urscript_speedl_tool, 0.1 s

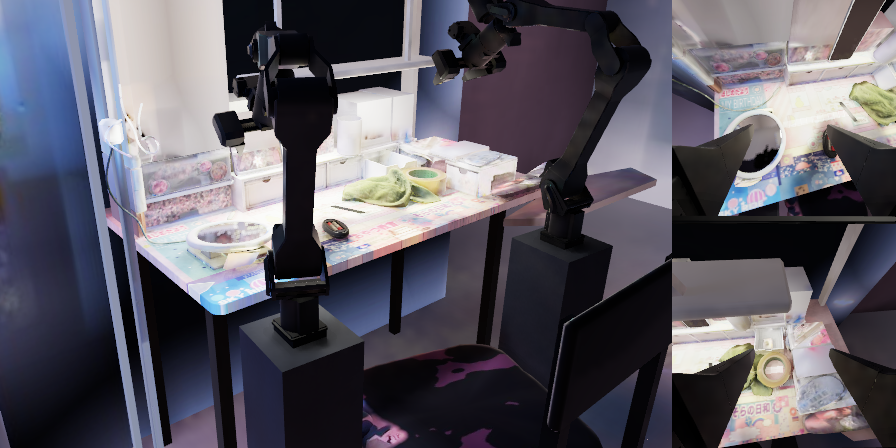R 270 231 1424, -41 65 64, 84 -1 54, 86. L -138 304 1103, -23 79 56, 89 -7 46, 86. Camera 508, 0 39 92, 100 0 0

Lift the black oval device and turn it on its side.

speedl(in_tool([0.000, 0.000, 0.000, 0.00, 0.00, 0.00]), a=5) # right
rq_move(0) # right
speedl(in_tool([-0.135, 0.182, 0.096, 0.00, -0.34, 0.11]), a=5) # left
rq_move(1) # left
